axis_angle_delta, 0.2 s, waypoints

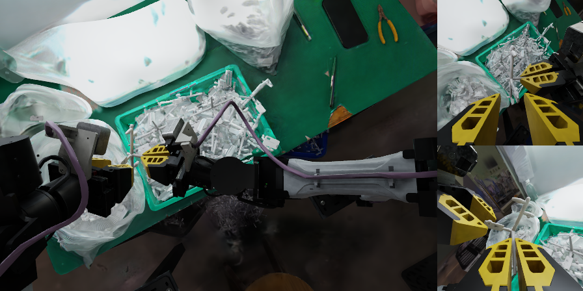R 271 88 223, 67 74 -10, 59 -61 -53, 4. L 275 138 261, 24 -49 -84, -66 -71 23, 36. Camera 152 0 749, 15 -8 -99, -48 -88 0

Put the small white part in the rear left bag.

right position: 0.0 0.0 0.0; gripper: 0.0
left position: 0.4 -0.8 0.2; rotation: -0.60 -0.80 -0.02 3.5; gripper: 3.6
